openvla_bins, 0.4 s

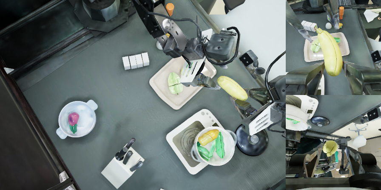R 208 -50 584, 78 46 44, 41 -89 20, 57. L 265 3 595, -43 -46 78, 84 -52 15, 33. Camera 758, 0 -21 -98

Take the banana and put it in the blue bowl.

135 132 131 128 128 128 244 128 128 128 128 128 128 74
